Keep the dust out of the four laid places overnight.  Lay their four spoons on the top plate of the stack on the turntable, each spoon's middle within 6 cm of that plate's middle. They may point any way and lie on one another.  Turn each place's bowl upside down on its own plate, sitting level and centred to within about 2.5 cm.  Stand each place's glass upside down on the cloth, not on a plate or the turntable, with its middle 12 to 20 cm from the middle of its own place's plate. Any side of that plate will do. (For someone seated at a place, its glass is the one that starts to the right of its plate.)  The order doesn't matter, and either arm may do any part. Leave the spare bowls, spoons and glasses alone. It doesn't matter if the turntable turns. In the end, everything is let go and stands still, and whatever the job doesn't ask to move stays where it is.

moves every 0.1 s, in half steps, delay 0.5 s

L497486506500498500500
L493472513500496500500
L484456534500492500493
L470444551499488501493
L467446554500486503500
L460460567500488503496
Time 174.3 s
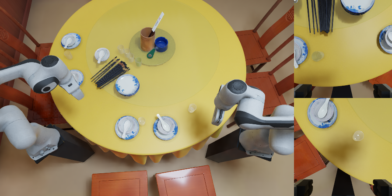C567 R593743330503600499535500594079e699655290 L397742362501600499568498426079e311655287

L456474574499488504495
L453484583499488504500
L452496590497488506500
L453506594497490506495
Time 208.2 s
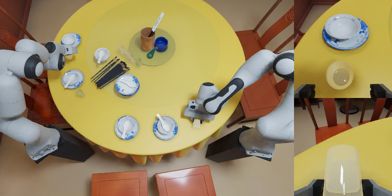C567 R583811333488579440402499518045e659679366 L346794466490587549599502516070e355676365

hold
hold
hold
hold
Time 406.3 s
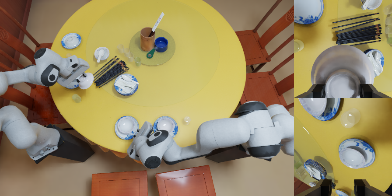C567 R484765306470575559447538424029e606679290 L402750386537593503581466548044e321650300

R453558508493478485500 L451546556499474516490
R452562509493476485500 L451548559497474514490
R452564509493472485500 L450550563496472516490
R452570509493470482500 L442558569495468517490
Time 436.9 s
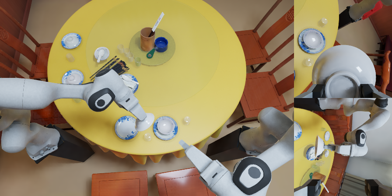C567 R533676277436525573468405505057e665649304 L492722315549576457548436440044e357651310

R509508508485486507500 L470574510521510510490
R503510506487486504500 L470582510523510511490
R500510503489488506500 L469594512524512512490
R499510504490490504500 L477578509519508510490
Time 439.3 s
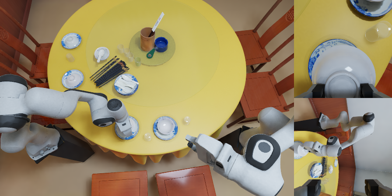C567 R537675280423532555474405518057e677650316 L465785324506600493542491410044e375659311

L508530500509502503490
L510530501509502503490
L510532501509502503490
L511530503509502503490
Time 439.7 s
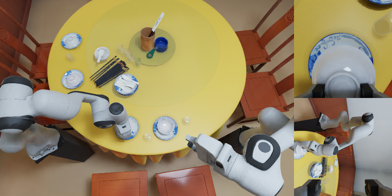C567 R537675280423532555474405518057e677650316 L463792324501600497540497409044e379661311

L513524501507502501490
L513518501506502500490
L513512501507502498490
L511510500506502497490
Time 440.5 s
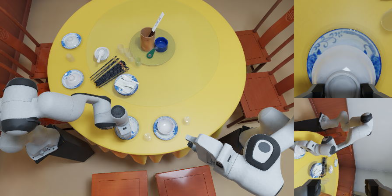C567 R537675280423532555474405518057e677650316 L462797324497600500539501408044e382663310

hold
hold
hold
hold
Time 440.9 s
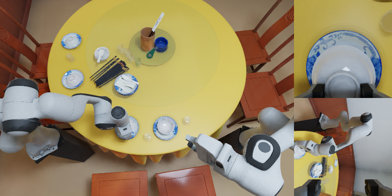C567 R537675280423532555474405518057e677650316 L463797324498600502538503408044e383664310

hold
hold
hold
hold
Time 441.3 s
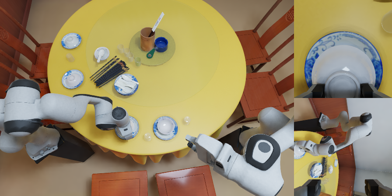C567 R537675280423532555474405518057e677650316 L464798324499600503538503408044e384665310

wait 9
L499504501
L500510500
L501522501499498499490
L504532504
L504542504500498497490
L503546503
L504544501
L504536501
L506526500
L506520500
L508516500499498499514
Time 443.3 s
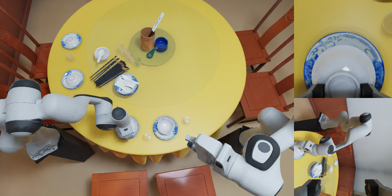C567 R537674280423532555474405518057e676650316 L464800325500600503538503408044e385665310

L508514500499498499513
L506514500497498500512
L506512500
L504510501
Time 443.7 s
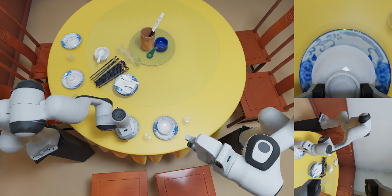C567 R537674280423532555474405518057e676650316 L463803325500600504538504408044e387667310

L504506501
hold
hold
L500484500
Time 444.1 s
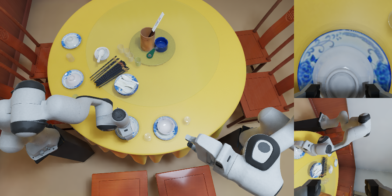C567 R537674280423532555474405518057e676650316 L464804325500600503539503408057e388668310

L500472500503504500500
L513442496506508500495
L524416493509512503495
L552400484516520504491
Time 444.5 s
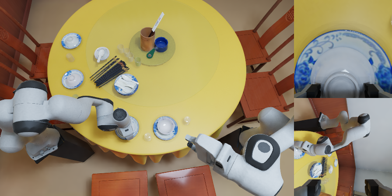C567 R537674280423532555474405518057e676650316 L465805325500600503540503408056e389669310

L577394478520524505500
L589416475520522505488
L590440476521518507500
L587462482521516507500
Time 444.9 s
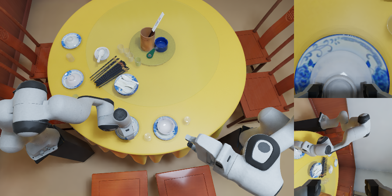C567 R537674280423532555474405518057e676650316 L467803325501600503539503408050e389668310

L589484486521514507500
L592496489521514507496
L596502490523514508500
L600504489524516507500
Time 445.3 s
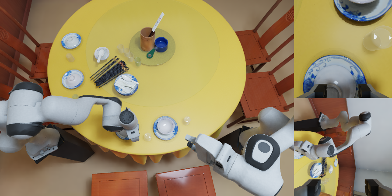C567 R537674280423532555474405518057e676650316 L477791321502600508529507404040e386666307

L603506489524516507500
L606506489524516507500
L605512490524518507500
L606516491524518507500
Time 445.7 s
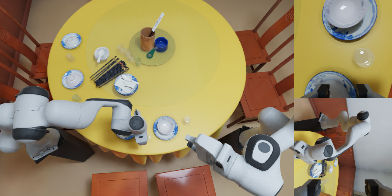C567 R537674280423532555474405518057e676650316 L491786317502599515519514403029e391671304

L603520494524518507500
L578514500521514504500
L568520502521512504500
L558520503521512504500
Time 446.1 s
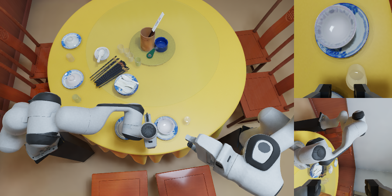C567 R537674280423532555474405518057e676650316 L505787313502598522511522403028e400680302

L552518503518512504500
L548514502518512504500
L541510504517510503500
L534502505517508503500
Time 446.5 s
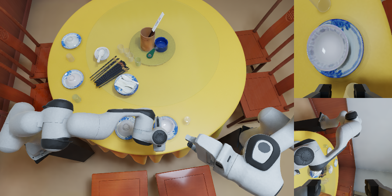C567 R537674280423532555474405518057e676650316 L518791311502596527503527404028e407693300

L526500505517506503500
L523498505517506503500
L518498504516506501500
L517500505514506503500
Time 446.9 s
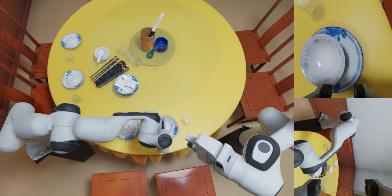C567 R537674280423532555474405518057e676650316 L524796310503595531498531405028e411702299

L516500504514506503500
L511494505514506503500
L509490506514504503500
L506484506513504501500
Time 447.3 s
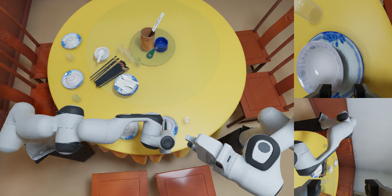C567 R537674280423532555474405518057e676650316 L527799310503594533496533406028e413708298

L506480506513502501500
L504480504513502501500
L503480506513502501500
L503484503510502501500
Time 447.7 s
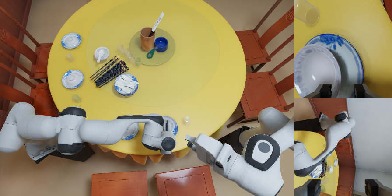C567 R537674280423532555474405518057e676650316 L529801310503594534494534406028e414712298

L501490501507502501500
hold
hold
L500504503
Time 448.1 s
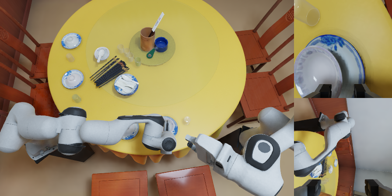C567 R537674280423532555474405518057e676650316 L529801310503594535494535407028e414712298

hold
hold
hold
hold
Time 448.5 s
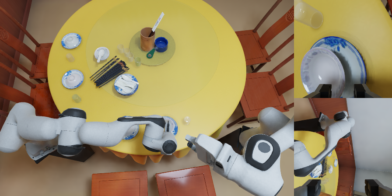C567 R537674280423532555474405518057e676650316 L529799311503592539492539408028e414713297

hold
L499506501
L497514506
L497530511
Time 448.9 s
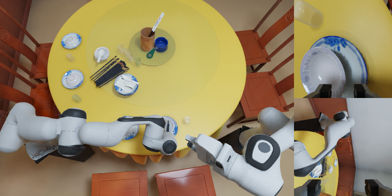C567 R537674280423532555474405518057e676650316 L529799311503592540492540409028e414713297

L499542518
L502548521
L505548521
L509540517
L510530513497500494500
L510520507497500494495
L511512503497500494495
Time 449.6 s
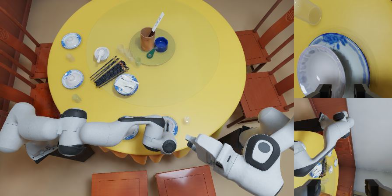C567 R537674280423532555474405518057e676650316 L528803312502592540492540409028e415715297

L510508501497500494500
L508506500
L508504500
L508504500
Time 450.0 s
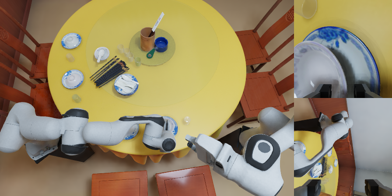C567 R537674280423532555474405518057e676650316 L528809315501592540492540409028e416718299

L508504500497500494478
L506504500499500496478
L503504500497500497492
L500510497497500497493
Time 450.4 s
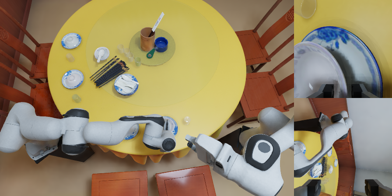C567 R537674280423532555474405518057e676650316 L528809315501592540492540409022e416719299

L499510496497500500493
L497512497497500500493
L496508496
L496504496
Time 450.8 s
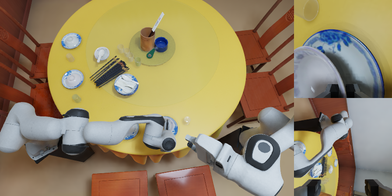C567 R537674280423532555474405518057e676650316 L529809316503592540493540409008e416719299

L496488496
L496474496
L496448496
L494422497
L491416497
L484420496
L477440497499500507500
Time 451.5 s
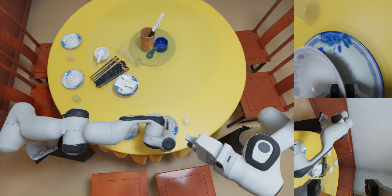C567 R537674280423532555474405518057e676650316 L530808316504592540493540409007e416719299

L475458498499500510500
L473470496499502510497
L474476495499502510497
L476476496499502510497
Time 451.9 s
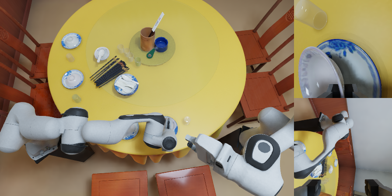C567 R537674280423532555474405518057e676650316 L532802316507592540495540408004e415716299

L477474495500502508497
L480472495499502507497
L484478496
L489486497
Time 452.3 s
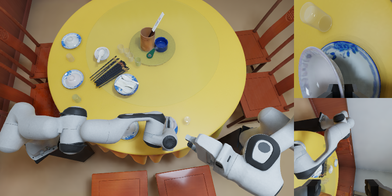C567 R537674280423532555474405518057e676650316 L532799316507592539495540408004e415714299

L494498500
L499506501
L501508501
L504508501
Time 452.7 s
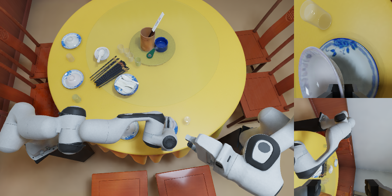C567 R537674280423532555474405518057e676650316 L530796315504592539493539408004e414712299

L507504501
L508502500
L508502500
L508502500
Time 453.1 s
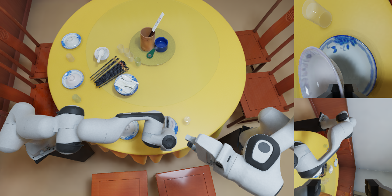C567 R537674280423532555474405518057e676650316 L529795315503592539492539408004e414708299

L508502500
L508502500
L508502500
L507502501
L507504501
L504504501
L504504501
L503504503
hold
